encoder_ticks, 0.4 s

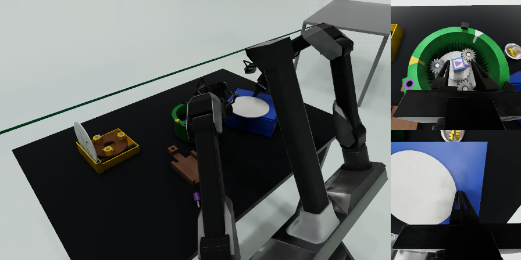R joints -2 87 -76 26 10 -21, 413 -313 109, 41 15 -90, 38 -93 2, 0. L joints -53 128 -101 -19 51 -5, 487 -29 89, 85 -1 -53, -2 -100 -1, 45. Camera -218 593 694, 61 -53 -59, -66 -75 0
2025,3042,1181,2347,2160,1807,0,1448,3509,896,1829,2624,1986,45

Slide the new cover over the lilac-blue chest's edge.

2026,3048,1173,2363,2160,1806,0,1500,3419,1038,1771,2403,2093,46
